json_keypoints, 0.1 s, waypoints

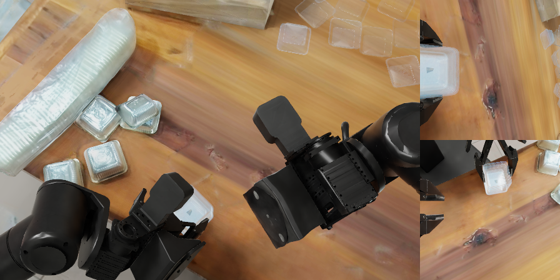R 348 -155 201, 2 21 -98, 58 -80 -16, 17. L 366 -6 70, 50 -45 -74, -68 -74 0, 63. Camera 135 -57 1094, 33 2 -94, 5 -100 0
{"right": {"points": [346.0, -179.9, 318.6, 337.9, -140.2, 204.1, 359.1, -169.8, 198.3]}, "left": {"points": [306.7, 48.6, 159.0, 338.0, -36.4, 69.9, 394.4, 25.0, 70.2]}}

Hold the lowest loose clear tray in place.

{"right": {"points": [346.6, -179.9, 318.6, 337.8, -140.3, 204.2, 359.1, -169.7, 198.3]}, "left": {"points": [308.9, 53.7, 200.8, 340.4, -30.4, 111.4, 395.7, 29.7, 111.6]}}
